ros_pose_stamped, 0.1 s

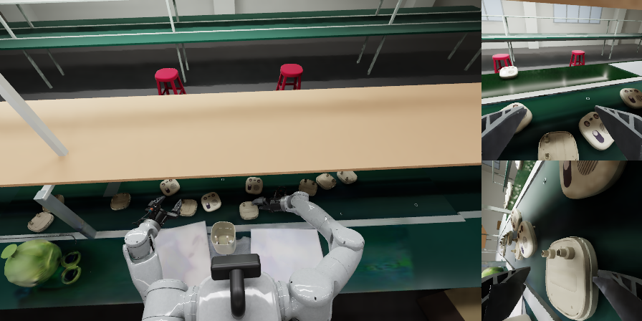R 506 -120 50, 30 81 -50, 3 -53 -84, 74. L 458 301 240, 92 -28 -29, -29 -96 2, 79. Camera -105 -14 1142, 66 -2 -75, -5 -100 -2
right_pose: {position: {x: 0.5055, y: -0.1203, z: 0.0498}, orientation: {x: -0.865, y: 0.061, z: -0.137, w: 0.479}}
right_gripper: {position: 0.0738}
left_pose: {position: {x: 0.4581, y: 0.3009, z: 0.2396}, orientation: {x: 0.794, y: -0.112, z: 0.590, w: 0.093}}
left_gripper: {position: 0.0788}

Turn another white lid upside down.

right_pose: {position: {x: 0.4995, y: -0.1389, z: 0.0902}, orientation: {x: -0.862, y: 0.061, z: -0.140, w: 0.483}}
right_gripper: {position: 0.0786}
